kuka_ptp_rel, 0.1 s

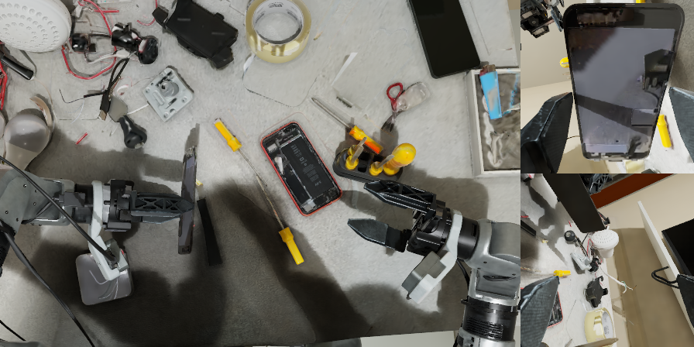R joints -10 -34 -13 1 20 -58 76, 231 -118 177, 29 96 -4, 40 -8 91, 82. L joints -81 82 -91 14 58 -68 48, 232 113 121, -1 -93 -37, 0 37 -93, 66. Camera 153 5 832, 18 0 -98, 1 -100 0

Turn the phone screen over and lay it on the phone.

R: PTP_REL {A1 -1.94, A2 -0.15, A3 1.49, A4 1.21, A5 -0.70, A6 -1.60, A7 -0.32}
L: PTP_REL {A1 0.68, A2 -0.52, A3 0.17, A4 -0.68, A5 -1.02, A6 1.15, A7 0.39}
L: GRIP(55.5)
